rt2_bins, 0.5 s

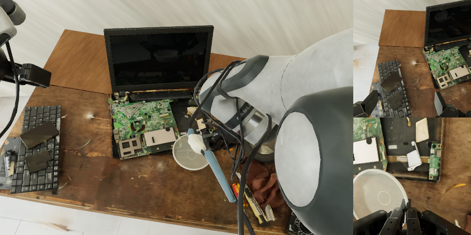R 413 -137 70, -7 30 -95, 23 -92 -31, 5. L 345 287 386, 48 -1 -88, 0 -100 1, 89. Camera 4 -22 845, 55 0 -83, 11 -99 8

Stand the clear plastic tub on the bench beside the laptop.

0 110 101 119 128 128 128 255 128 128 128 128 128 128 2
